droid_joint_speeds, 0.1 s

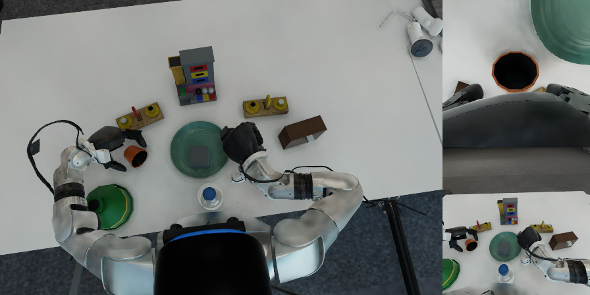R joints -35 -56 85 -35 -89 46 36, 274 -107 60, 35 -31 -88, 66 75 0, 71, tips -28 41 122, -28 125 123, -53 48 55. L joints -22 53 -24 45 0 -48 -38, 264 215 36, -46 -53 -71, 75 -66 0, 71, tips 31 40 122, 34 128 119, 58 47 55. Camera 61 -17 725, 29 -3 -96, -10 -100 0

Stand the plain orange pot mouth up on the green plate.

[0.00, 0.00, 0.00, 0.00, 0.00, 0.00, 0.00, 0.18, 0.000, 0.000, 0.000, 0.000, 0.000, 0.000, 0.000, 0.000, 0.000, 0.17, 0.13, 0.02, -0.55, 0.19, 0.31, 0.23, 0.19, 0.000, 0.000, 0.000, 0.000, 0.000, 0.000, 0.000, 0.000, 0.000]
